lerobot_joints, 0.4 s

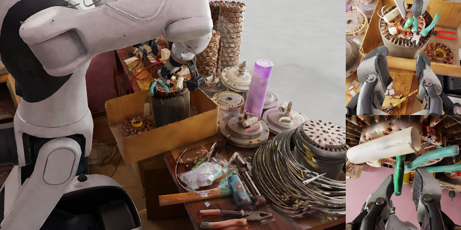R joints 28 -63 -39 -99 156 36 -9, 363 10 211, -12 56 -82, -91 -39 -14, 27. L joints 32 -14 -17 -107 38 -46 6, 359 155 261, 13 -91 -40, -99 -14 0, 36. Camera -19 -911 720, 33 75 -57, 91 -41 -1
{"right_j1.pos": 27.8, "right_j2.pos": -62.7, "right_j3.pos": -39.2, "right_j4.pos": -99.2, "right_j5.pos": 155.5, "right_j6.pos": 36.4, "right_j7.pos": -9.3, "right_grip.pos": 22, "left_j1.pos": 31.7, "left_j2.pos": -14.1, "left_j3.pos": -17.0, "left_j4.pos": -107.4, "left_j5.pos": 37.5, "left_j6.pos": -45.9, "left_j7.pos": 6.0, "left_grip.pos": 30}

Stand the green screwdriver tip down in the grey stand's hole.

{"right_j1.pos": 33.9, "right_j2.pos": -57.3, "right_j3.pos": -38.3, "right_j4.pos": -101.2, "right_j5.pos": 158.1, "right_j6.pos": 42.9, "right_j7.pos": -11.1, "right_grip.pos": 23, "left_j1.pos": 31.7, "left_j2.pos": -14.1, "left_j3.pos": -17.0, "left_j4.pos": -107.4, "left_j5.pos": 37.5, "left_j6.pos": -45.9, "left_j7.pos": 6.0, "left_grip.pos": 31}
